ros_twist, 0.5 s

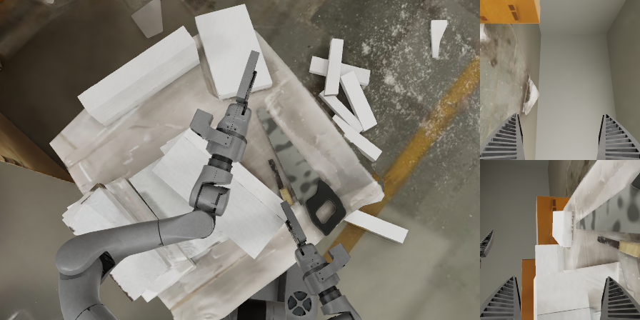R 369 -56 156, 82 51 -24, -20 -13 -97, 119. L 696 75 397, 98 -21 1, -1 0 100, 113. Camera 291 66 1442, 16 2 -99, 10 -99 0

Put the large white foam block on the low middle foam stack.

right_twist: {linear: {x: -0.013, y: -0.068, z: 0.012}, angular: {x: 0.00, y: 0.00, z: 0.00}}
right_gripper: {position: 0.120}
left_twist: {linear: {x: 0.000, y: 0.000, z: 0.000}, angular: {x: 0.00, y: 0.00, z: 0.00}}
left_gripper: {position: 0.114}
